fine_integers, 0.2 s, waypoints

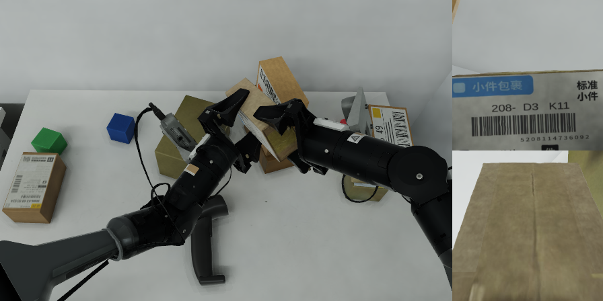R 323 -97 320, 61 67 -43, -12 -45 -88, 74. L 375 -68 299, 77 -60 22, 11 46 88, 79. Camera -19 -9 779, 55 -3 -83, -1 -100 3
32321,-9675,32022,-19959,5265,-5994,7375,37460,-6833,29886,10559,8532,3915,7942

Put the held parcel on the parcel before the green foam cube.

32306,-9656,32003,-19954,5282,-5975,3848,37459,-6835,29882,10561,8531,3918,3896
